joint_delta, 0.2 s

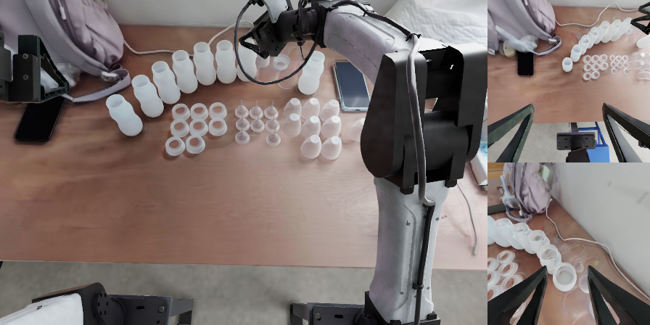R joints 11 135 113 -19 -38 -31, 582 -7 136, 46 73 -51, 86 -51 5, 58. L joints 14 77 97 -84 7 11, 273 277 304, 46 -1 -89, 1 -100 2, 98. Camera 50 -10 564, 43 2 -90, 4 -100 -1

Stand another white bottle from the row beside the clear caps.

R503521535481483483501
